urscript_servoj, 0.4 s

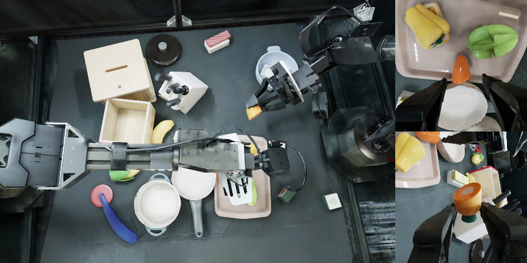R joints -58 -4 57 80 66 152, 98 -171 130, -39 81 -43, 14 52 84, 28. L joints -4 47 -39 -3 76 -10, -54 -100 69, -5 -10 -99, -99 -9 6, 47. Camera -97 -12 714, 24 -3 -97, -9 -100 1
servoj([-1.0105, -0.0697, 0.9916, 1.3932, 1.1444, 2.6470]) # right
rq_move(136) # right
servoj([-0.0675, 0.8175, -0.6805, -0.0572, 1.3347, -0.1725]) # left
rq_move(54) # left

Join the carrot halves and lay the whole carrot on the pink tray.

rq_move(255) # right
servoj([-0.0624, 0.8389, -0.6192, -0.0692, 1.2610, -0.1504]) # left
rq_move(73) # left
